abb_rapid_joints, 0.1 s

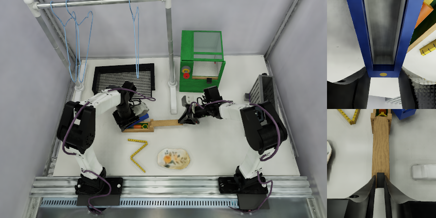R joints 20 101 48 -1 -62 -50, 288 -57 71, -4 93 -37, 100 4 -2, 12. L joints -19 104 67 -55 -2 39, 279 234 40, -2 2 -100, -86 -51 0, 44. Camera -174 -13 980, 50 4 -87, 0 -100 -4
T_ROB_R: MoveAbsJ [20.0,100.7,48.0,-0.9,-61.7,-49.6], vmax, fine, tool0;
T_ROB_R: g_MoveTo 11.7;
T_ROB_L: MoveAbsJ [-19.5,103.9,67.2,-54.8,-1.5,39.2], vmax, fine, tool0;
T_ROB_L: g_MoveTo 44.0;

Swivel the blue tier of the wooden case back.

T_ROB_R: g_MoveTo 0.0;
T_ROB_L: MoveAbsJ [-20.7,102.6,65.8,-54.8,-1.2,53.6], vmax, fine, tool0;
T_ROB_L: g_MoveTo 0.0;
